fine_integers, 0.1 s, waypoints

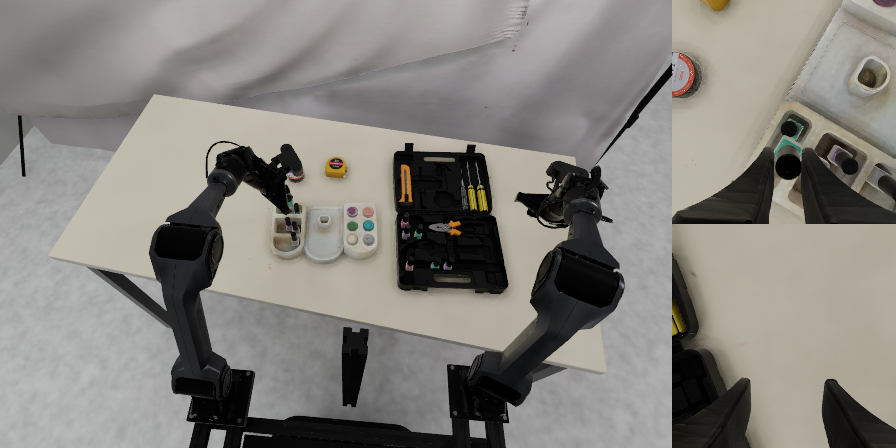R 379 -477 136, 33 -18 -93, -46 -89 1, 40. L 454 155 131, 26 -32 -91, -88 -47 -8, 14. Camera -132 15 962, 51 1 -86, 0 -100 -2
37934,-47730,13643,29083,-7067,5650,3974,45443,15454,13103,25039,-15380,5953,1362

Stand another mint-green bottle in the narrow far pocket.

38004,-47715,13656,29104,-6905,5714,4008,46092,16139,12762,25010,-15315,6164,0
